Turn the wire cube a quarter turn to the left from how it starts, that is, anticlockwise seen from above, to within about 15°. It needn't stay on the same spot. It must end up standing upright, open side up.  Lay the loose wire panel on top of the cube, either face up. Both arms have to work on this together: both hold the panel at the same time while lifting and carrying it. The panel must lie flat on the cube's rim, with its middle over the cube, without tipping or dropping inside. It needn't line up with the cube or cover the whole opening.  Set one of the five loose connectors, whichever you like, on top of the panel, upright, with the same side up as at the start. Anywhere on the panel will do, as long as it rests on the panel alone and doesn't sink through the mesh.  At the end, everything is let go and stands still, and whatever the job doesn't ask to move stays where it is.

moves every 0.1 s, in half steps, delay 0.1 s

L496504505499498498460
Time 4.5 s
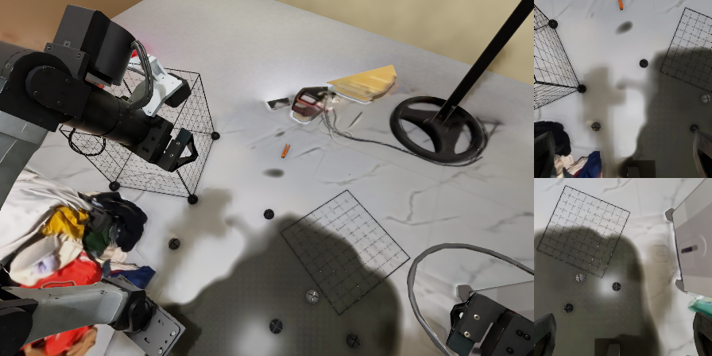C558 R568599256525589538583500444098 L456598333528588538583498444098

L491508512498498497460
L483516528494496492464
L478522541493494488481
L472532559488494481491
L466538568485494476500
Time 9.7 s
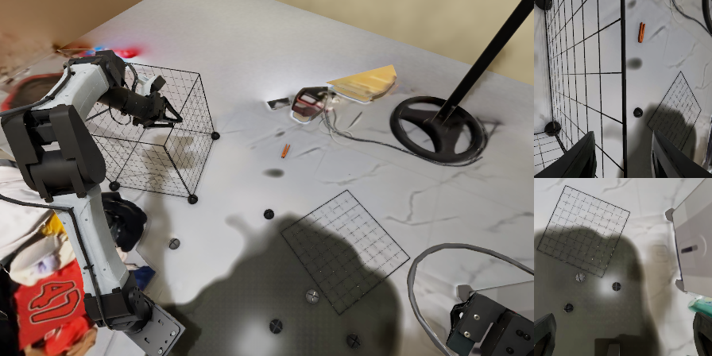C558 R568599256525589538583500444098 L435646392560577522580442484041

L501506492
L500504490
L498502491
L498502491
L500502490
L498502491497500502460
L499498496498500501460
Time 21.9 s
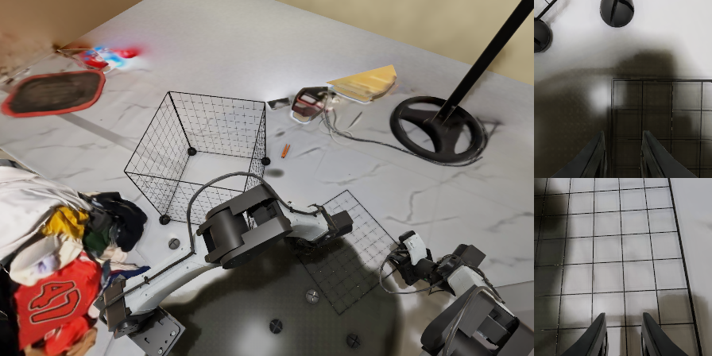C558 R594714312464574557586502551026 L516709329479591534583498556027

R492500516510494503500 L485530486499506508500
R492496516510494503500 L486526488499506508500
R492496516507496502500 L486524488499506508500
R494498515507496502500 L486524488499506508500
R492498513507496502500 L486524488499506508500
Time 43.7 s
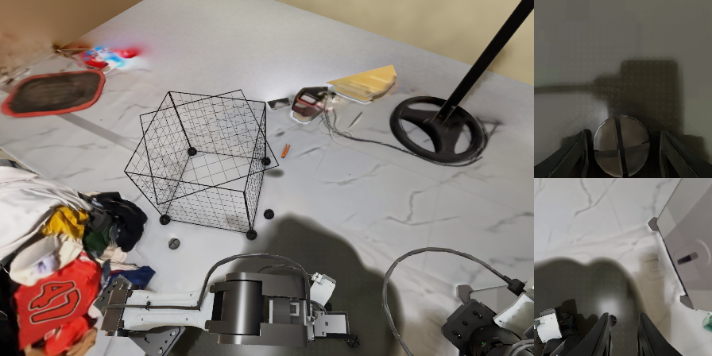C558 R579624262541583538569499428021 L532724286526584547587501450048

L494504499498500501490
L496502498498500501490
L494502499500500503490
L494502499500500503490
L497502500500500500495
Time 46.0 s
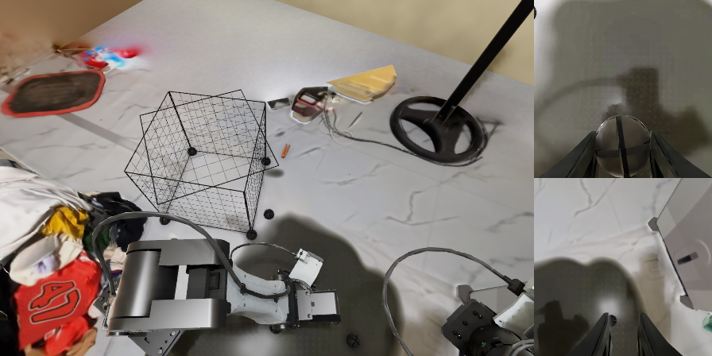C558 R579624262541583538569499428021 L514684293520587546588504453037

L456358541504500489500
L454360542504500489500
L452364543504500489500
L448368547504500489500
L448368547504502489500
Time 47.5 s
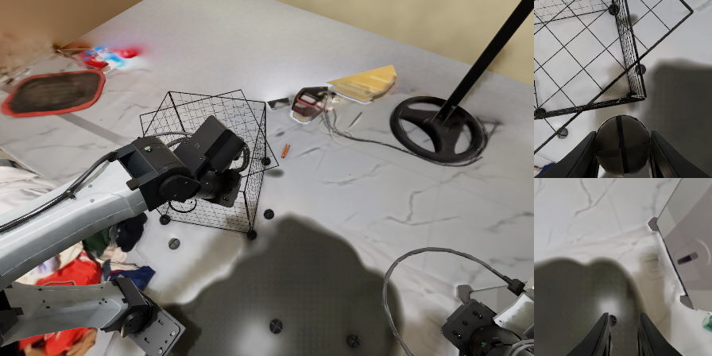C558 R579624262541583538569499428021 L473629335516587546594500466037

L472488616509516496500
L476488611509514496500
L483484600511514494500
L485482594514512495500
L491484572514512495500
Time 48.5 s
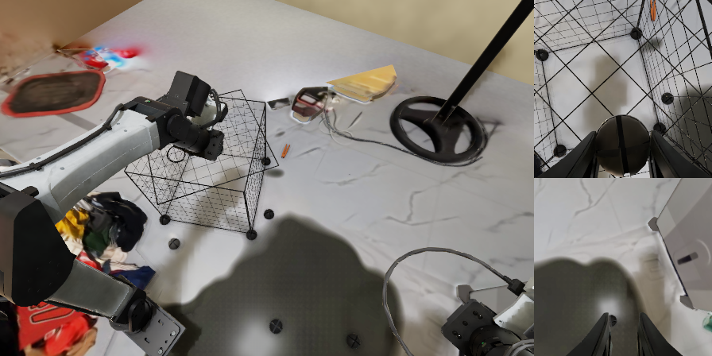C558 R579624262541583538569499428021 L465637362519587545593499462037

L499496508509504498500
L498502507509504498500
L495506504506502498500
L495506504506502498500
L496506505506502498500
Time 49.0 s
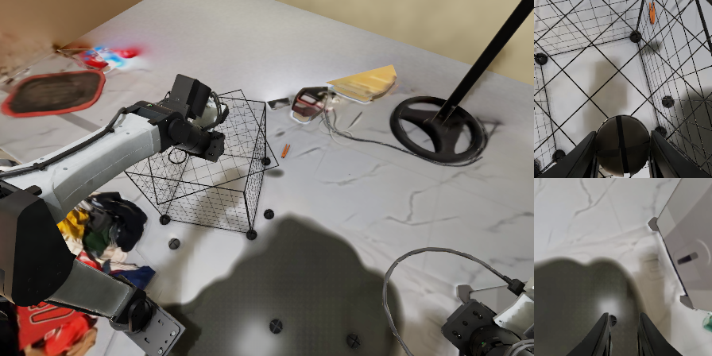C558 R579624262541583538569499428021 L465640363520586546592499461037

L496506505506502498500
L496506505507502500500
L496504505507502500500
L496502505
L496500505
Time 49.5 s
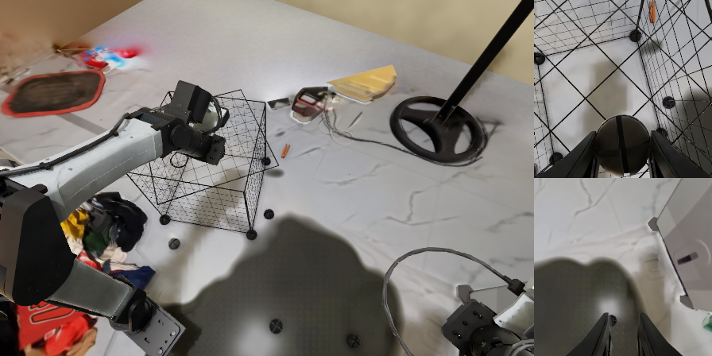C558 R579624262541583538569499428021 L465642363521586547592499461037

L495500504
L494500502
L494500502
L494500502
L494498502
L494498502
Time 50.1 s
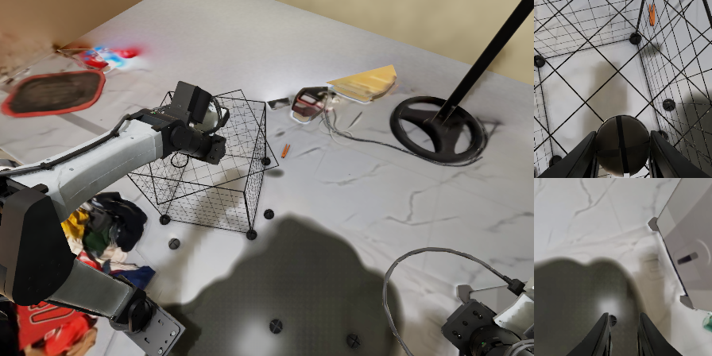C558 R579624262541583538569499428021 L466642363521585548592499461037

L494500499
L495500496
L495500496
L495500496
L496498498
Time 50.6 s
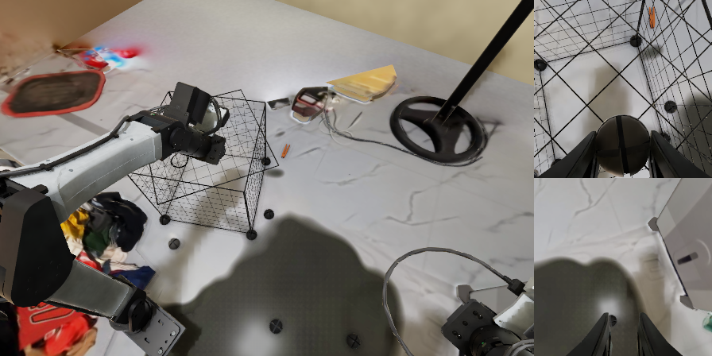C558 R579624262541583538569499428021 L465642364521585549592500460037

hold
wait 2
L499498498500498500518
L499498498500498500518
L501494502502500499510
L504490505
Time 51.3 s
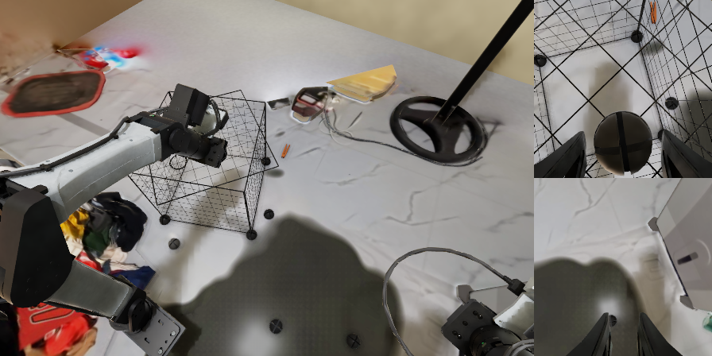C558 R579624262541583538569499428021 L465643363521586547592500460054

L504490505
L504490505
L504486505
L502482503
L502470503508500497500
L502458503511500494500
L502442503517500492500
L501432502518500491500
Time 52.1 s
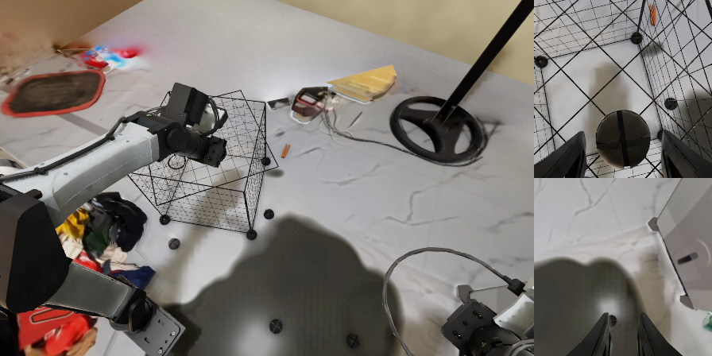C558 R579624262541583538569499428021 L464640362522584550592500460054

L497424492518500491500
L494420482518500491500
L488416467515500494500
L482414453512500493500
L479420448509500496500
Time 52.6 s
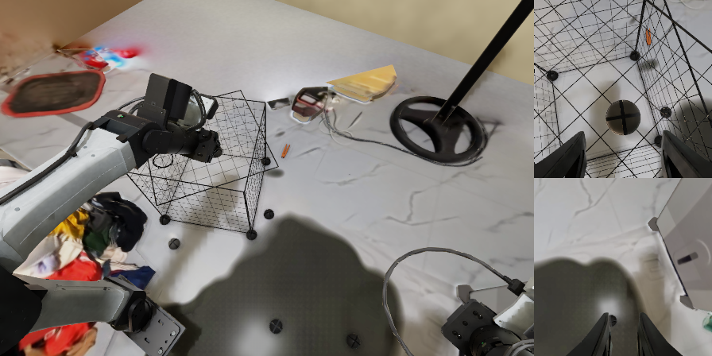C558 R579624262541583538569499428021 L462625356525578557592500460054

L480422450509500496500
L484430462508500497500
L490432473509500496500
L496442488509500496500
L498452494509500496500
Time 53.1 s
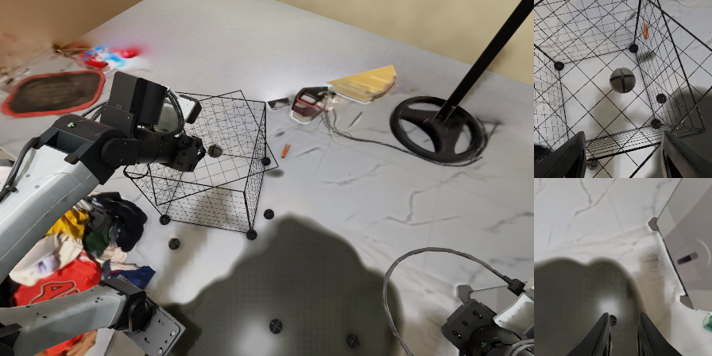C558 R579624262541583538569499428021 L457616345525578557592500460054

L502462503509500496500
L504468505508500497500
L503472508508500497500
L504472509508500497500
L504472509508500497500
L504472509508500497500
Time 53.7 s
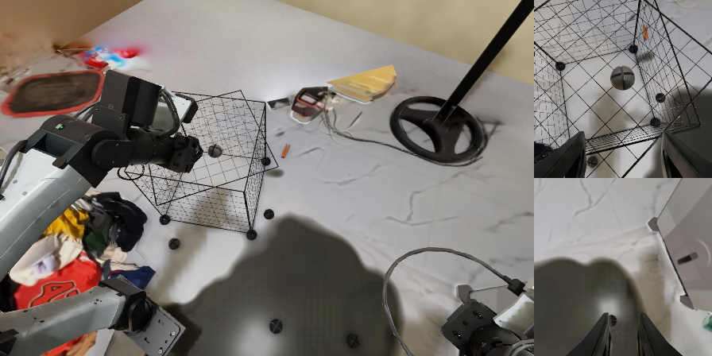C558 R579624262541583538569499428021 L457614345525578558592500460054

L503478508505500496500
L502488503
L501494502
hold
hold
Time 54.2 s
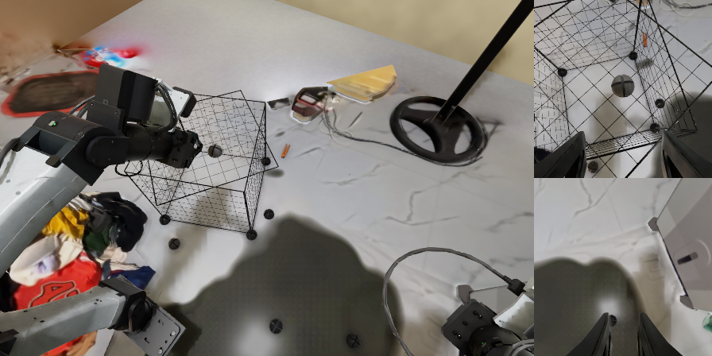C558 R579624262541583538569499428021 L457611346526576560592500461054

hold
hold
hold
hold
hold
hold
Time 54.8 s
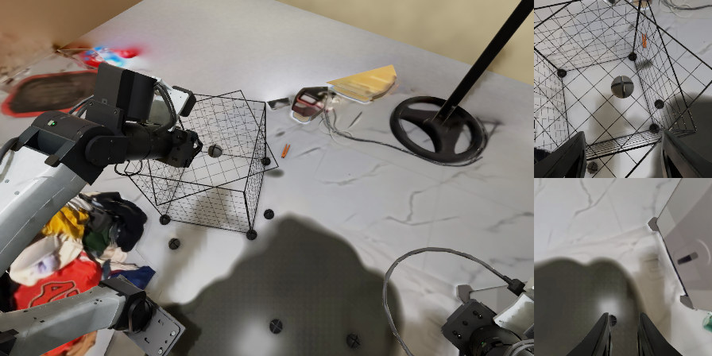C558 R579624262541583538569499428021 L457611346526576560592499460054

hold
hold
hold
hold
hold
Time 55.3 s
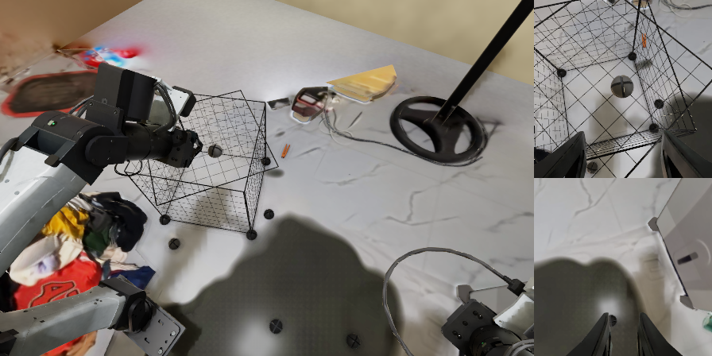C558 R579624262541583538569499428021 L457611346526576560592499460054

hold
hold
hold
hold
hold
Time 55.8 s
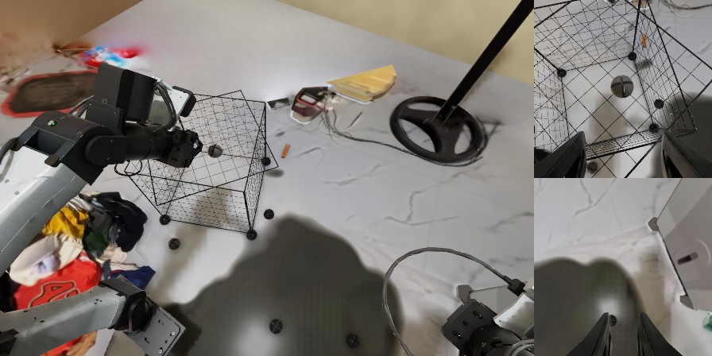C558 R579624262541583538569499428021 L457611346526576560592499460054

done
